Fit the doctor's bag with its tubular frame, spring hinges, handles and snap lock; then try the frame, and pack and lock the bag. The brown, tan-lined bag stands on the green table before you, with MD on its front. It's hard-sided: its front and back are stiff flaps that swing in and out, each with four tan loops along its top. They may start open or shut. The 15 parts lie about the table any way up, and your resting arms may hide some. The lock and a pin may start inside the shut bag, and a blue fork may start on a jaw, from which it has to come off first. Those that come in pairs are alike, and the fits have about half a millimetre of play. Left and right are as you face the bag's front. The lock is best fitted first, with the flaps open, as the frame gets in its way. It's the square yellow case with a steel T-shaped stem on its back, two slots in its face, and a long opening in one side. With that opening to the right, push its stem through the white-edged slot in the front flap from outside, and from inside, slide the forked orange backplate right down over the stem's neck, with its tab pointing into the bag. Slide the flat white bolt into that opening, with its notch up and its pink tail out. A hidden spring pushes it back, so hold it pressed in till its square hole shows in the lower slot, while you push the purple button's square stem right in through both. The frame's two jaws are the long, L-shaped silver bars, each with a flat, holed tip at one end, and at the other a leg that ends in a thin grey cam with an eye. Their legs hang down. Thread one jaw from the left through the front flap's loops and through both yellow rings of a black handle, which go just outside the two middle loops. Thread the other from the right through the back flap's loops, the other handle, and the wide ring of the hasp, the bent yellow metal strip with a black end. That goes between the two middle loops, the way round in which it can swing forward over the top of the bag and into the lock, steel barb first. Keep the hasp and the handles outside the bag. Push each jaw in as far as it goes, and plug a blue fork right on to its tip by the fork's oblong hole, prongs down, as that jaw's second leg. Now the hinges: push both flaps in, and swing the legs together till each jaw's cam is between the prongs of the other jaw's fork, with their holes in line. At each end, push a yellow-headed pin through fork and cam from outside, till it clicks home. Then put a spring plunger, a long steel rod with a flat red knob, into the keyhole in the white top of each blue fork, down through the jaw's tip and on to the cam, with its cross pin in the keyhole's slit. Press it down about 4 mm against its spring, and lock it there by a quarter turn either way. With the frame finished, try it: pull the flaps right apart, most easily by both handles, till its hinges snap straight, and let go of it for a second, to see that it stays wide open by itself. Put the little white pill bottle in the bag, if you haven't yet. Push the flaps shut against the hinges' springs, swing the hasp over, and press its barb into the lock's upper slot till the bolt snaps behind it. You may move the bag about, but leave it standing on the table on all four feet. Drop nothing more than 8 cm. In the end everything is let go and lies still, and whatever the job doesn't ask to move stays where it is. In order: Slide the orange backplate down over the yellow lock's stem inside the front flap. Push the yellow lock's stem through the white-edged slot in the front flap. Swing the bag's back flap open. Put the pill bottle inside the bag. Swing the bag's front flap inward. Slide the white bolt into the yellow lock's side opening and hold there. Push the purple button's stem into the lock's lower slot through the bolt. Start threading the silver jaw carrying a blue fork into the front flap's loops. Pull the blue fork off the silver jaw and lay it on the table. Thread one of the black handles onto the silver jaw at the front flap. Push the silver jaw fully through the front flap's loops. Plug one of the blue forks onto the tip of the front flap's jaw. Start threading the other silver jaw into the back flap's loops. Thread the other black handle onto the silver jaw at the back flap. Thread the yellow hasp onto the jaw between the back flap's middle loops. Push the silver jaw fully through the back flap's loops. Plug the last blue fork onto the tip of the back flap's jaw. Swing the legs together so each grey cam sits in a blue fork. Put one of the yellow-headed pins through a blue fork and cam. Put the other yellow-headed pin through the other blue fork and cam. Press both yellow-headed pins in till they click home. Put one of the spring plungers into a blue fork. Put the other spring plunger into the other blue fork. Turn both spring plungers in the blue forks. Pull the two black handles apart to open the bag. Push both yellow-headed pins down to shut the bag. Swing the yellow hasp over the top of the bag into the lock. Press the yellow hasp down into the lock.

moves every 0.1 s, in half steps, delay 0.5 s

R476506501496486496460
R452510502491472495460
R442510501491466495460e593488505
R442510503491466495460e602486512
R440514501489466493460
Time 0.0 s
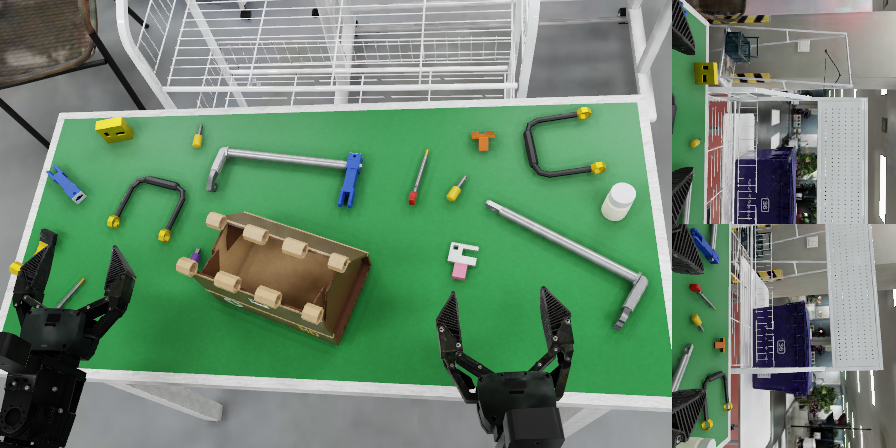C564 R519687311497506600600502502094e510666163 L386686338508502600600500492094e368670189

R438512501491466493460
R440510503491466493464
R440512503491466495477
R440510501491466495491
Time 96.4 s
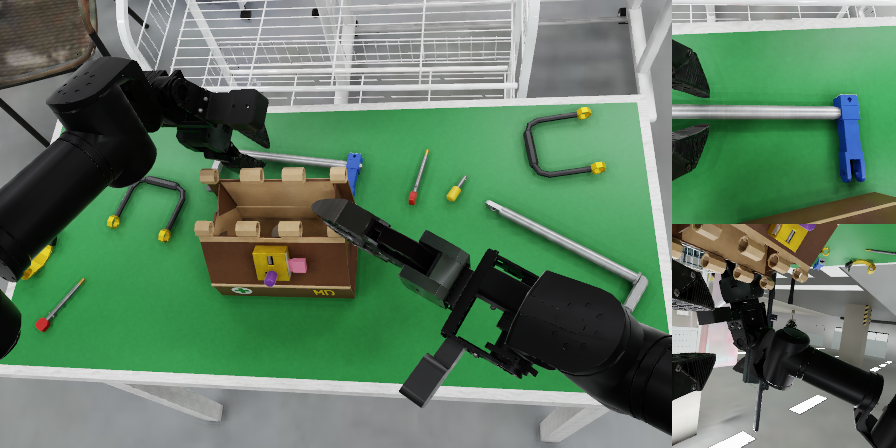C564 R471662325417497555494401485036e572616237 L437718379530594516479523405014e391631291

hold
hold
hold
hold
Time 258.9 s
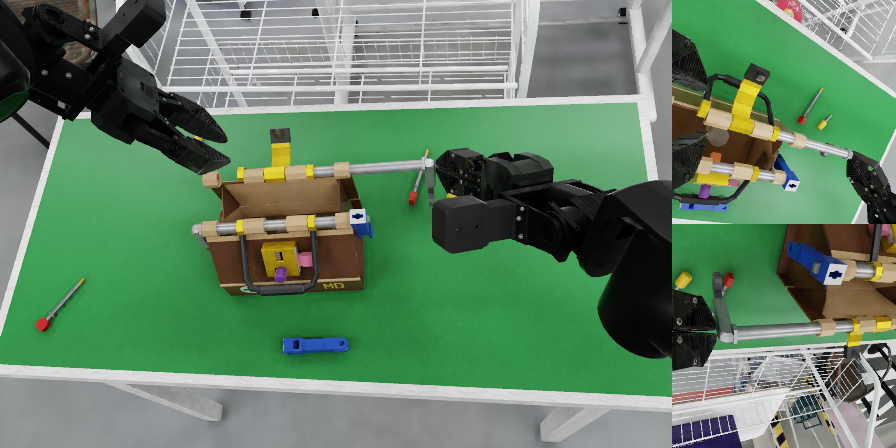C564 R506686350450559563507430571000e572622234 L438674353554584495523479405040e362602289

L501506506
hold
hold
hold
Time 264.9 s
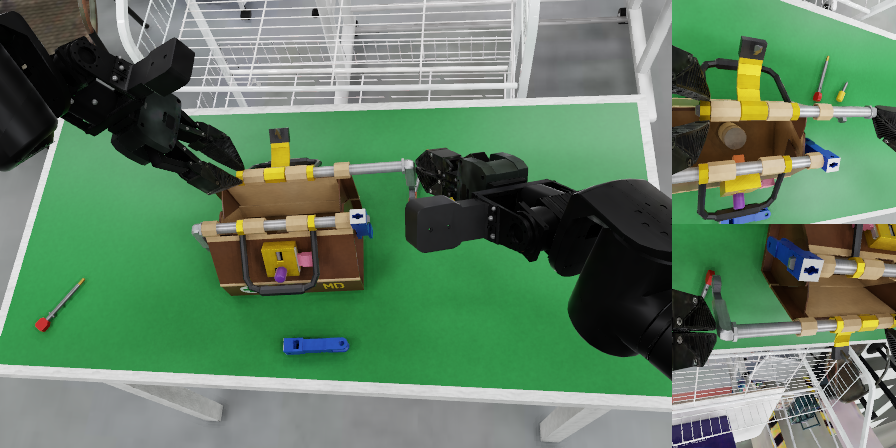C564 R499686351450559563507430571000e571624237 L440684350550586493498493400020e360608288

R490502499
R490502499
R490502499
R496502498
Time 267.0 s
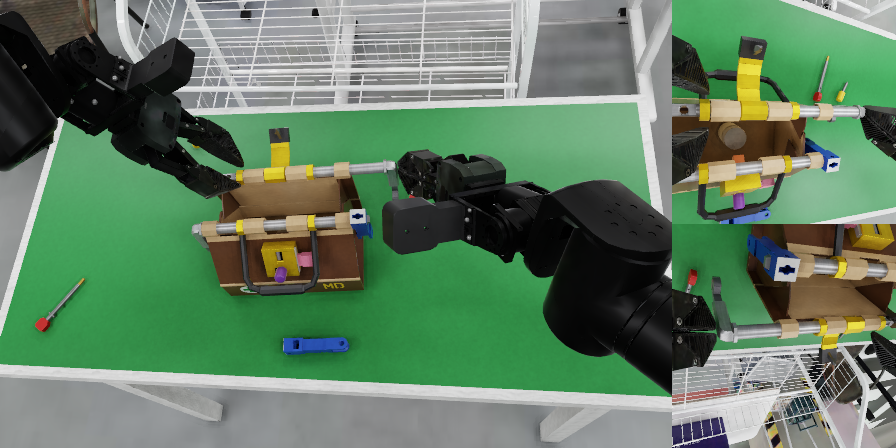C564 R494686351450559563507430571000e570625239 L440684350550586494498493400033e359607288

R476498501 L503498439503500490508
R474498499 L504508427501500490506
R476498499 L510514428501502490500
R476500499 L510520428503502490500
R476500499 L512524426503500490500
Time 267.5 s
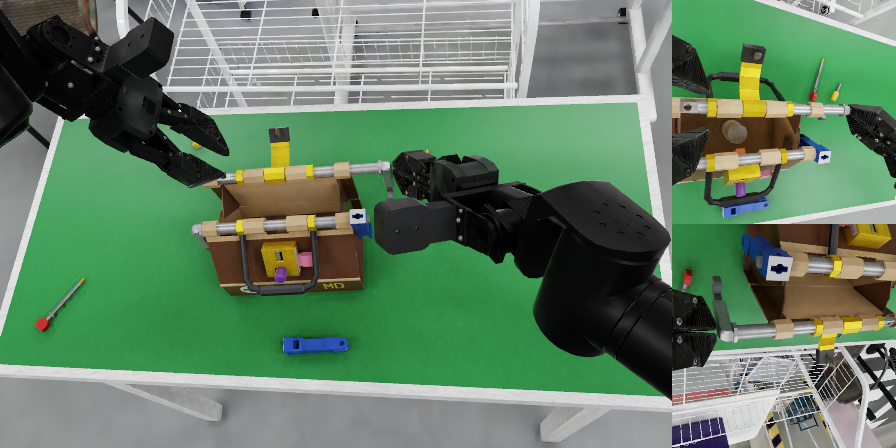C564 R492686351451560563507430571000e569625240 L437675349552585495499495400035e355604285

R482500498 L509514453501502494500e473524475
R486498500 L509520455501502492500e475528475
R484498500 L510528447503500488500
R480498498 L508540429500500486500
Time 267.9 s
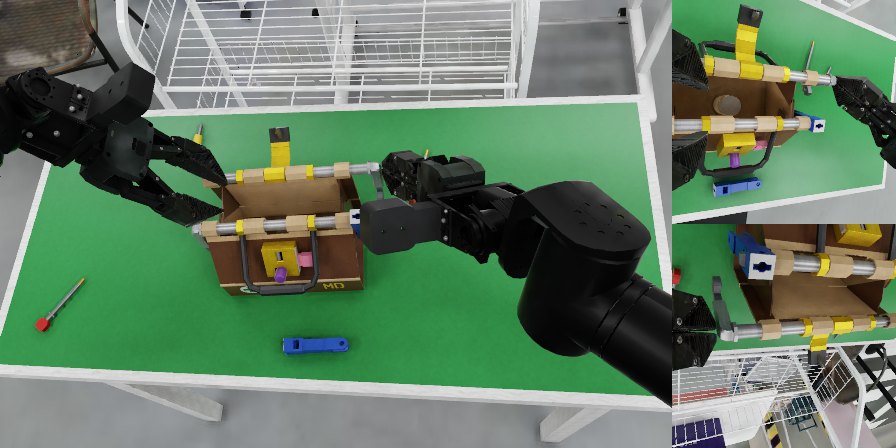C564 R488686351451560563507430571000e568626241 L438677337557582496499496400040e346606279

R486498500 L507524453501500490500
R488500499 L505532455499500492500
R490500499 L508538451503500490500
R488500499 L507552435501502490500
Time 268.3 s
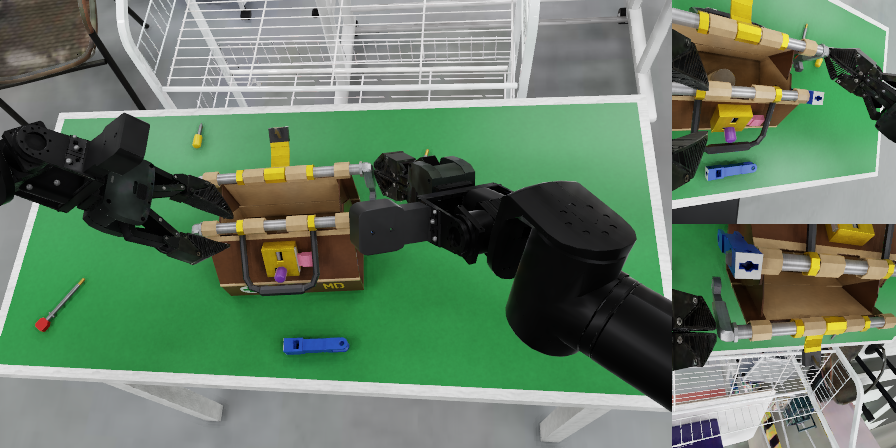C564 R485686351451560563507430571000e567627243 L439682325563577498499499400040e338611272

R490498499 L505532457499502494500
R492498499 L506534461
R494500499 L508540461
R496500498 L506548449
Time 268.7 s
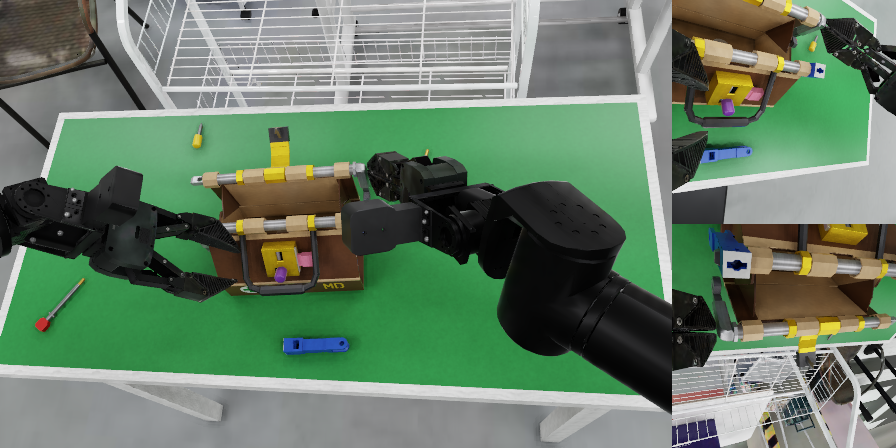C564 R484686351450559563507430571000e566627244 L441687317568573500499500400040e334614267

L504536461
L507530477
L511528489e504522500
L511526493e506522501
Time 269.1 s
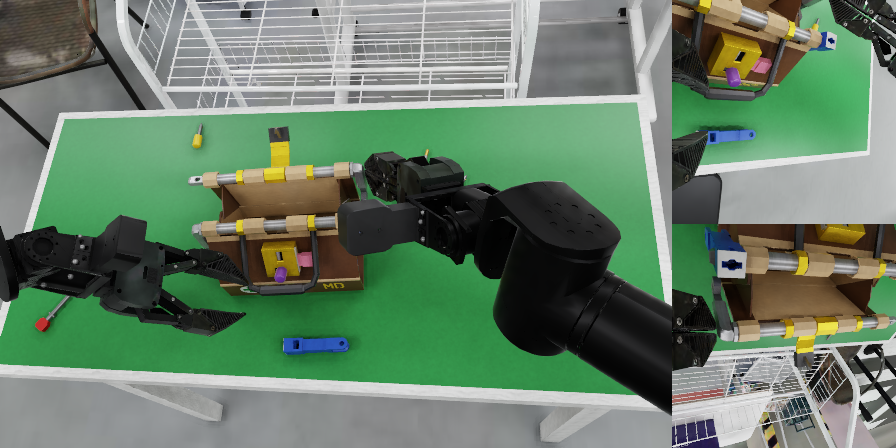C564 R483686351450559563507430571000e566627244 L442696307571571500499501400040e331618262

L508522497
L506516499
L508514497
L508516497
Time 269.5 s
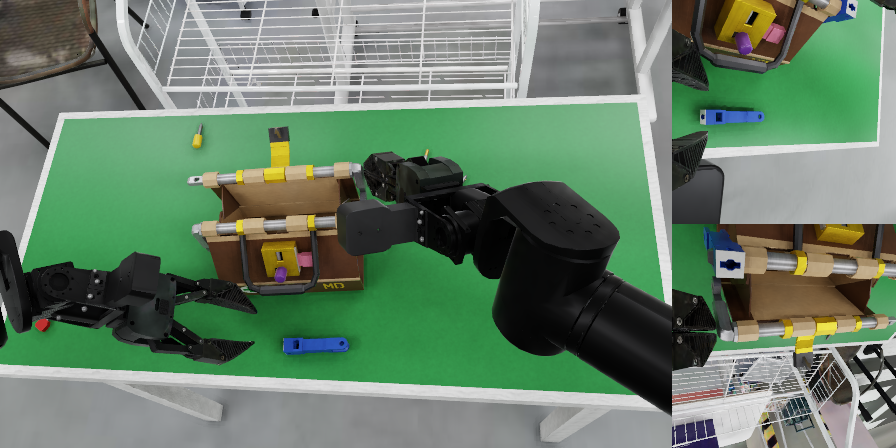C564 R483686351450559563507430571000e566627244 L444702302571571499498501400040e331621261

L506516495
L504514498
L504508498
L502504500
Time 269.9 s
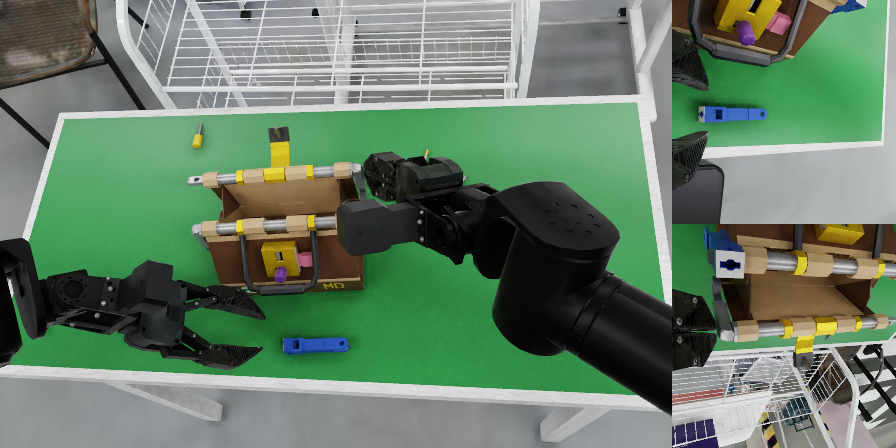C564 R483686351450559563507430571000e566627244 L445706301571571499498501400040e332623262

hold
hold
hold
hold
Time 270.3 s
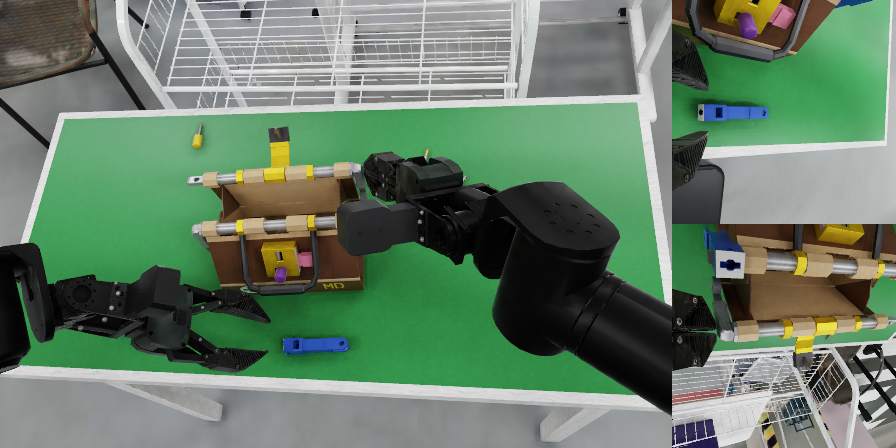C564 R483686351450559563507430571000e566627244 L446708301571571499498500400040e333625263

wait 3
L508516499
L514530498
L511528495
L508522497
L508518499
L508518499
L506516499
L506514499
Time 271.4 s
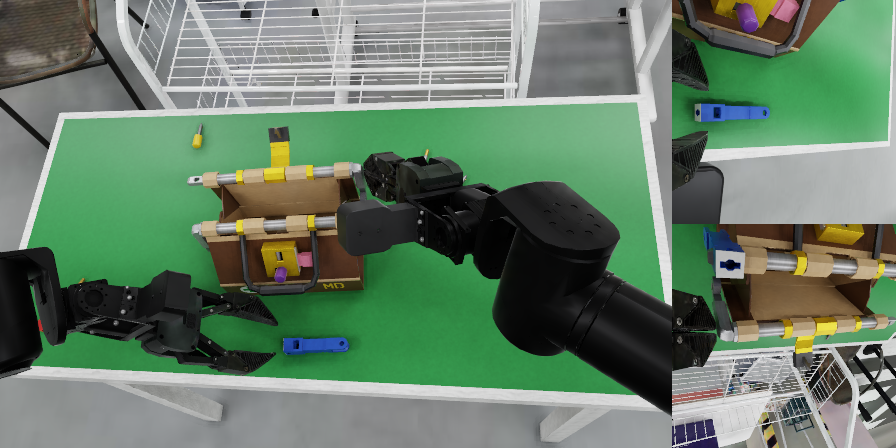C564 R483686351450559563507430571000e566627244 L448712301571570499498500400040e335627264

L504508500
L504508500
L504512500
L504512500
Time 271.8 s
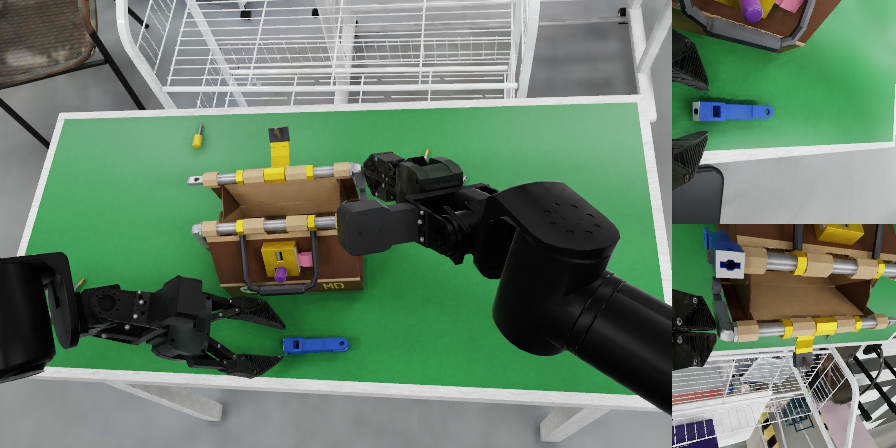C564 R483686351450559563507430571000e566627244 L450715301571570499498501400040e336629265

L502506500
hold
L500500500500500498460
L500500500500500498460
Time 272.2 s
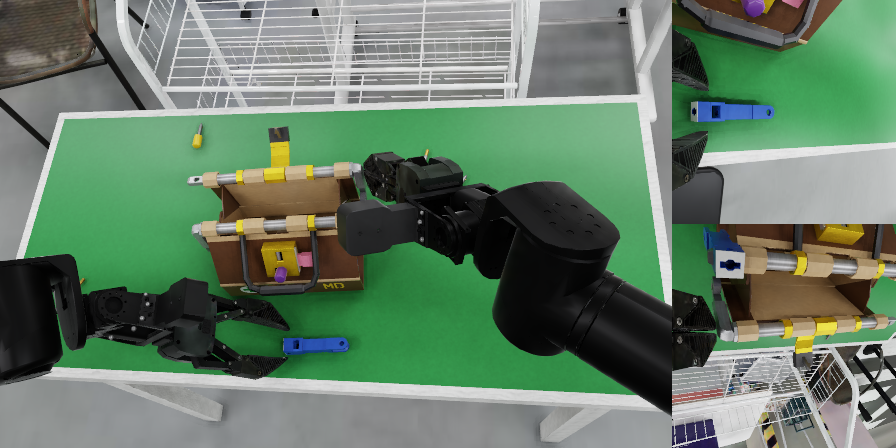C564 R483686351450559563507430571000e566627244 L451718301571570499498501400040e337630266

L498502498500500500469
L498500498500500500482
L498500498500500500482
L498500500500500500482
